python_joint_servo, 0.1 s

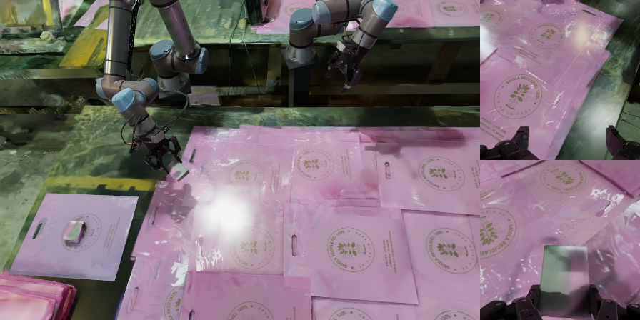R joints 63 -79 119 -146 -64 123, 594 -355 128, 41 27 -87, 57 -83 1, 57. L joints 85 -94 115 -120 -119 -108, 474 300 236, 10 -48 -87, -98 -20 0, 88. Camera 1352 -143 1147, -58 3 -82, 20 97 -11
right.servo_j([1.101, -1.374, 2.081, -2.551, -1.124, 2.142])
right.gripper.move(0.057)
left.servo_j([1.491, -1.632, 2.000, -2.092, -2.069, -1.881])
left.gripper.move(0.088)

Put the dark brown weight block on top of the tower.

right.servo_j([0.961, -1.289, 2.029, -2.666, -1.180, 2.353])
right.gripper.move(0.017)
